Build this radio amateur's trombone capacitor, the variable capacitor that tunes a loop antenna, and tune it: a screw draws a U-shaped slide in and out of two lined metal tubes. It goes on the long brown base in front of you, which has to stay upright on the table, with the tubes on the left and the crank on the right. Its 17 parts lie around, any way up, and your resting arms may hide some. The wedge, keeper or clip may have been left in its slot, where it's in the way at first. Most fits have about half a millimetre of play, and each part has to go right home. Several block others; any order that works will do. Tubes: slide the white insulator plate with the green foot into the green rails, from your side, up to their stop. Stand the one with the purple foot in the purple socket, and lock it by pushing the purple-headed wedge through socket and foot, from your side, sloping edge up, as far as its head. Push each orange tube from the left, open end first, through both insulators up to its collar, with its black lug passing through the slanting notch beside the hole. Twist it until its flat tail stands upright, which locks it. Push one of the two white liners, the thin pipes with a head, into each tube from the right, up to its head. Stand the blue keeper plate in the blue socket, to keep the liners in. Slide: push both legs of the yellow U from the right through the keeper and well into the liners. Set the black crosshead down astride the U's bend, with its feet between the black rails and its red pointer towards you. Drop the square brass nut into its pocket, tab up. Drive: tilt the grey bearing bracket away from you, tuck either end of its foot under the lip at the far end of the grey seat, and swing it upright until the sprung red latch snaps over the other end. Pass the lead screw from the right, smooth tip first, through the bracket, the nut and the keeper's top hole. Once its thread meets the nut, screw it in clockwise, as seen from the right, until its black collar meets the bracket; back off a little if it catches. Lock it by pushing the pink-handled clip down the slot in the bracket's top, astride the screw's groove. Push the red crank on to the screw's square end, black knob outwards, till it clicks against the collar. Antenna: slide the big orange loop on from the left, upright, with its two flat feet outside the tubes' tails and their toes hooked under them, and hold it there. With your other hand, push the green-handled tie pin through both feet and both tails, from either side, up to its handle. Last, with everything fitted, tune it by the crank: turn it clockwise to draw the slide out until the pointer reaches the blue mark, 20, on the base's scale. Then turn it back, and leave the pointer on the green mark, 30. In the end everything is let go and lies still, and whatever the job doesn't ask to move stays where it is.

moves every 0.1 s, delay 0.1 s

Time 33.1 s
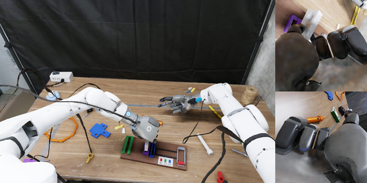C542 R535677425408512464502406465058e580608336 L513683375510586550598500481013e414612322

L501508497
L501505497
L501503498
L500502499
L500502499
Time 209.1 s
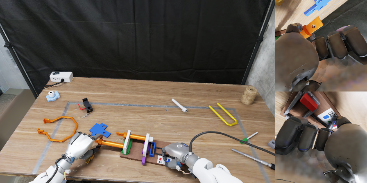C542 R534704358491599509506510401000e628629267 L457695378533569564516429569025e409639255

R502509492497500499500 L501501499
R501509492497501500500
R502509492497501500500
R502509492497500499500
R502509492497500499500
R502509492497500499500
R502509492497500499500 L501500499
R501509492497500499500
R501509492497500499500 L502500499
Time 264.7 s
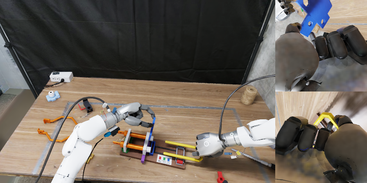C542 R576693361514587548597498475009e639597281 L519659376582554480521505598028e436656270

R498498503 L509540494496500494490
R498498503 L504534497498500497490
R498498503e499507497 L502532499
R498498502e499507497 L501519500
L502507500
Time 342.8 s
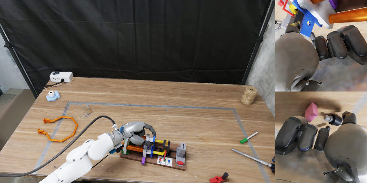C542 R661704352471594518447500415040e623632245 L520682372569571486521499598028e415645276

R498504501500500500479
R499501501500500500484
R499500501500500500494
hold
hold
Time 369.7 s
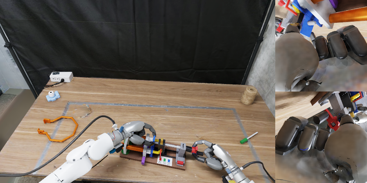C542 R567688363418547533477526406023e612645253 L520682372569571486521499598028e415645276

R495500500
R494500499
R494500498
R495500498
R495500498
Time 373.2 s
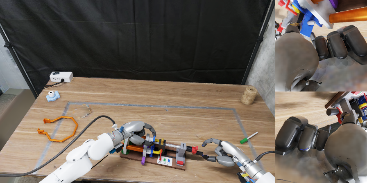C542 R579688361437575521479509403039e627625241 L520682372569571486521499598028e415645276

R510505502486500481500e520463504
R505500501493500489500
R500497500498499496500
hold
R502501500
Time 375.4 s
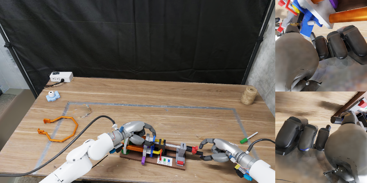C542 R577693363451587510480500402039e632617244 L520682372569571486521499598028e415645276

R493503502
R494502500500500500485
R497500500500500500485
R498500501500500500493
R499500500
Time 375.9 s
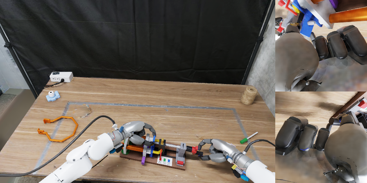C542 R575694364451587511479500402026e632619244 L520682372569571486521499598028e415645276

hold
hold
R499500500500500500488
R499500500500500500488
hold
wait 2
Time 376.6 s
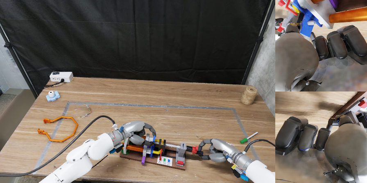C542 R575694364452587511479500402014e632619244 L520682372569571486521499598028e415645276

hold
R499500500500500501487
R499500500500500501487
R499500500500500500489
R499500499500500500489
R500500499500499500489
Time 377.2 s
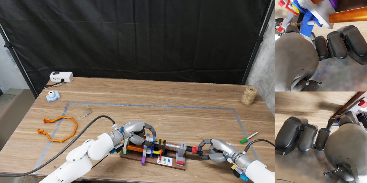C542 R575694364451587511478500402014e632619244 L520682372569571486521499598028e415645276

hold
hold
hold
hold
R498499492
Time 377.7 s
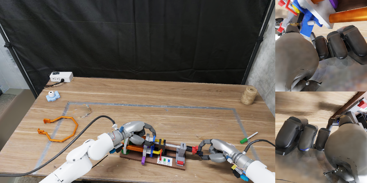C542 R575694363451587511479500402014e632618243 L520682372569571486521499598028e415645276

R495499484
R492495481
R493490481
R495484486
R497481490
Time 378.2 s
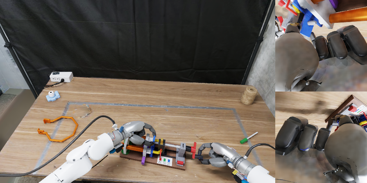C542 R573692357451587510479500402014e632615239 L520682372569571486521499598028e415645276

R498478497
R499478501
R499480509
R500482514
R501487519
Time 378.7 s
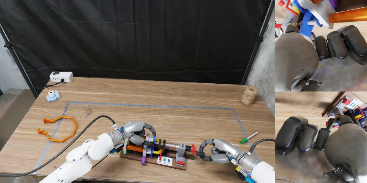C542 R572683357451587509479498402014e633612237 L520682373569571486521499598027e415645276

R503489524
R504498523
R502507520
R500513516
R499518512
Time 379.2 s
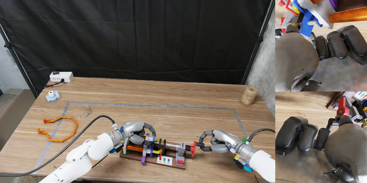C542 R574682368451587511479501402014e634614245 L520682373569571486521499598027e415645276

R498522505
R498524499e494514503
R496515497e495511499
R495512493
R495510492
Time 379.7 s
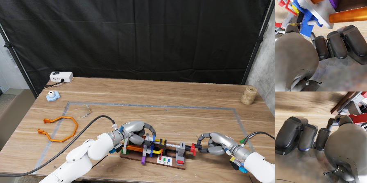C542 R574690369452587511479501402014e633618248 L520682373569571486521499598027e415645276

R495511490
R495507492
R495505491
R496504490
R496504489
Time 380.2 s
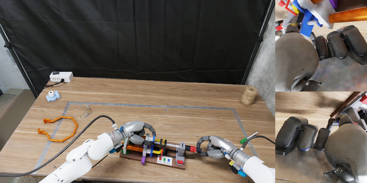C542 R574694366452587511479500402014e632619246 L520682373569571486521499598027e415645276

R496502490
R496502491
R496501492
R496501495
R497500497
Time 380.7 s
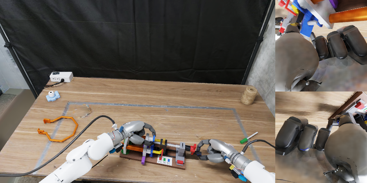C542 R573694363452587511479501402014e632618245 L520682373569571486521499598027e415645276

R497500497
R497500497
R500500500
hold
hold
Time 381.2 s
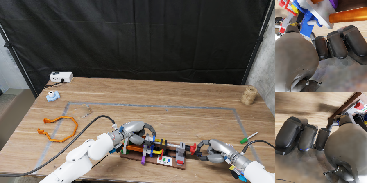C542 R573694363451587511479500402014e632618245 L520682373569571486521499598027e415645276

hold
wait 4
R500500499500500500514
R500500499500500500507
R500500499500500500522 L500500500500500500509
R500500499500501499517 L500500499
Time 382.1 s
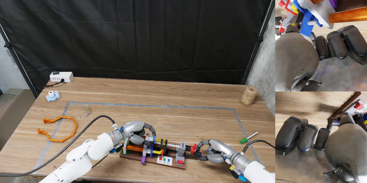C542 R573695363451587510479500402024e632618244 L520682373569571486521499598027e415645276

R500499499500501499510 L500500499500500500522
R501498500 L500500499500500500522
R514491499 L500499499500500500514
R526484497 L497497503501499500505
R535483496500502499500 L488488505
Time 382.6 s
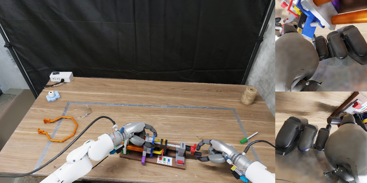C542 R575692361451587511479500402033e632616242 L520682371569571485522500598045e415644275

R538486495500505499500 L478480507
R542493492501514500500 L466480509501499503500
R545499490501521500500 L460485509502498506500
R544504487500524500500 L449496509502497512500
R543503488500524500500 L442504508502497516500
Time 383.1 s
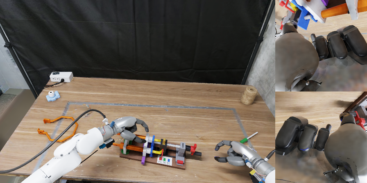C542 R594688358455586521459501409033e630613230 L508676373565575486521500598045e408639274

R543503488501524501500 L437508508502497517500
R544503489501524501500 L437509508503497517500
R544504488500525500500 L437510507503497518500
R543502489501525500500 L438510506502497518500
R541502489501524501500 L438509507502497518496
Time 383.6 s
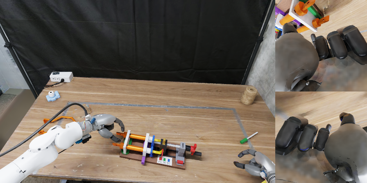C542 R618689351469586541422502437033e619616215 L476681377539592492517502599045e396624271

R541504489501524501500 L438509507502497518500
R541503491501525501500 L437509507502497518500
R540502491501525501500 L438509507502497517500
R540502492501524501500 L438510507502497517500
R541501493502524501500 L438510507502497517500e499496493
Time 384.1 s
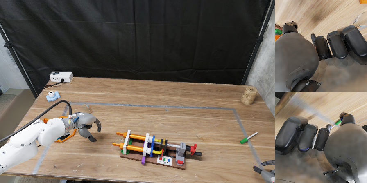C542 R639692345488585551403501475033e608626212 L447686381510599497513502599045e391613269

R542501493502524500500 L439509506502498517500e501502492
R541502493501524500500 L441507507503497516500
R541502493501524501500 L440507508503497516495
R542502493502525501500 L439508507502497517495
R544501493502525501496 L438508507502497517500e502506498
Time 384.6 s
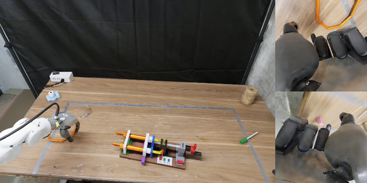C542 R659693339510585552402501517033e598639219 L418692384480598500509502600040e390611268

R544501493502525501500 L440507507503497517500e503511497
R527499497502515500500 L466502506502497508500
R510499501501505500500 L488497506
R502500499 L498496505
R502500499 L498496504
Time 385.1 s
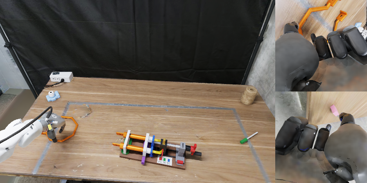C542 R670694337521584551407500538032e592648229 L403695385466594501507501600040e391612267

R502500499 L499496504
R502500499 L499496504
R502500499 L499496504
R502500499 L499496504
R502499499 L499496504
L499497503
L499498502
L499498501
hold
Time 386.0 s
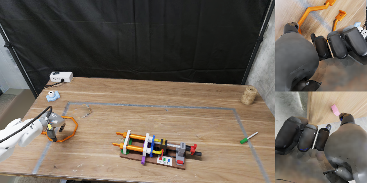C542 R670694337521584550408500538032e592648230 L403694386466594502506500600040e391612267

hold
hold
hold
R503508507 L497512500501501500500
R506515512 L494521500
R504516512 L493522498
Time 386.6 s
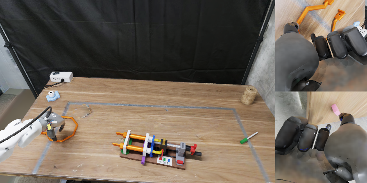C542 R672695338521584550408501538032e592649231 L402696386466594503507499600040e391613268

R502515510 L495517499
R502513509 L496513501e506514501
R502512508e495506511 L497512500e506514500
R501510507e494505509 L498510501
R498509504 L498505502
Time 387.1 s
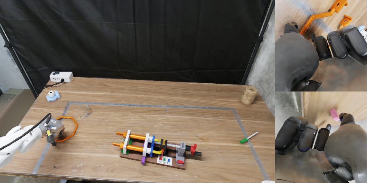C542 R674701343522584550408501538032e593651236 L399704386466594503507499600040e393617268

R498508503 L499504501
R499508504 L499505501
R499509505 L499507500
R499507504 L499506500
R498504503500500501491 L500503500500501500475
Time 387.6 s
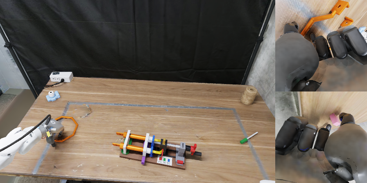C542 R675704344521584550408501538032e592652238 L398706386466594503507499600040e393619269

R498502502500500501491 L500502499500501500475
R498502501500500500486 L500502500500500500489
R498502501500500500490 L500502500
R498502501500500500486 L500502500
R498502501500500501490
